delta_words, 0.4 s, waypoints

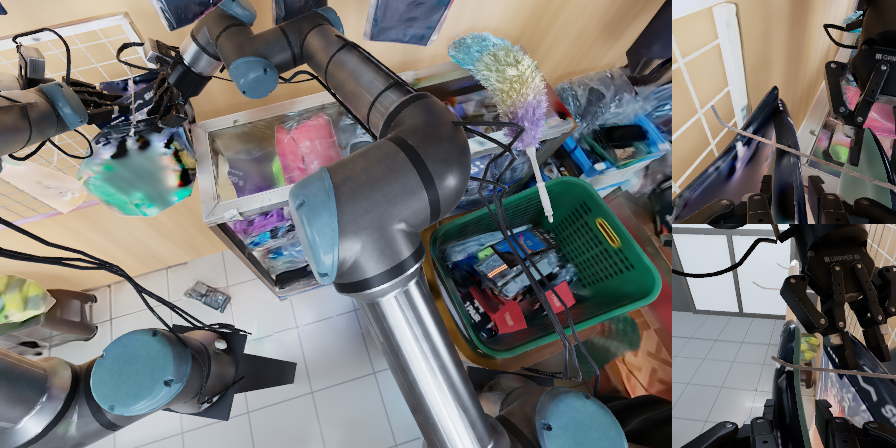R -421 599 509, -74 60 -31, -39 0 92, 37. L -505 589 550, 57 67 47, 64 0 -77, 33. Camera 757, -4 92 39, 100 4 0

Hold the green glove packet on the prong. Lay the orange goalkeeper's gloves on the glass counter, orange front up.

R left 1 down 3 near 1 tipright 1 close 14 L down 3 away 1 tipleft 1 close 10
